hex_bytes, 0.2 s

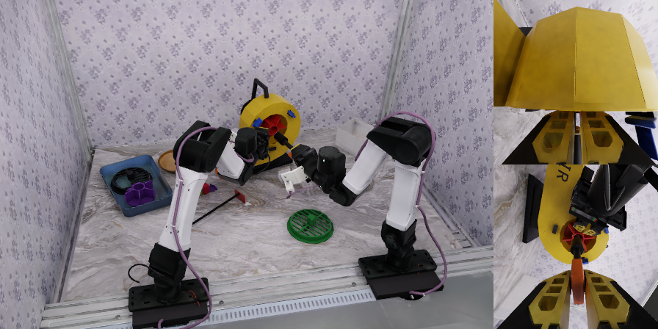R 151 766 1132, -42 3 90, -39 -91 -15, 13. L 60 768 1243, 35 2 94, 0 -100 2, 4. Camera 941, 0 58 81, 100 0 0

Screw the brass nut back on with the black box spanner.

806809841800800800FFF800800800800800800FFF
